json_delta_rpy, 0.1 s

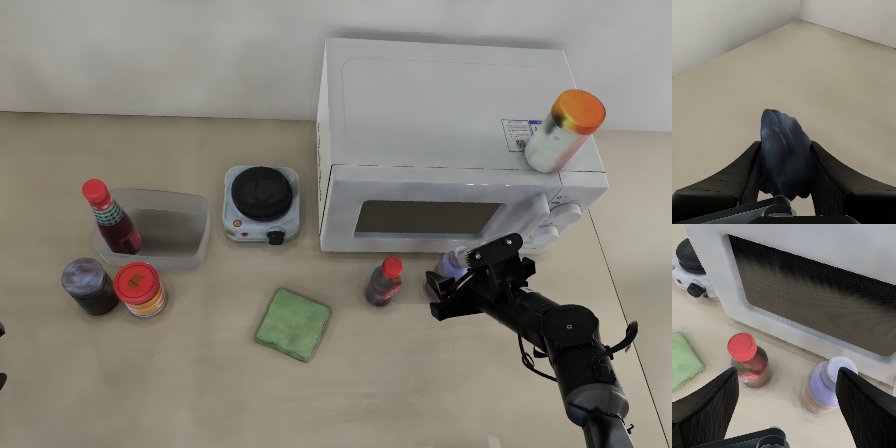R 300 -265 194, 68 30 -67, 41 -91 0, 69. L 234 463 139, 70 50 -50, 58 -81 0, 28. Camera 0 -4 881, 48 -11 -87, -5 -99 10

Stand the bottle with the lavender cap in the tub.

{"right": {"position": {"x": -0.3, "y": -6.5, "z": 0.4}, "rotation": {"roll": -0.2, "pitch": -0.4, "yaw": -0.7}}, "left": {"grip": 0.00}}
